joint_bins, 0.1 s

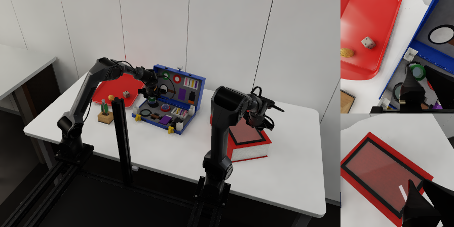R joints -20 81 -41 -2 24 2, 308 -420 152, 47 -18 -87, -37 -93 0, 25. L joints -29 130 -89 36 38 -74, 477 135 63, 45 20 -87, 35 -94 -3, 36. Camera -697 -347 991, 74 24 -63, 31 -95 1

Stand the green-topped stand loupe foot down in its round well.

128 128 128 128 128 128 65 128 128 128 127 129 128 60
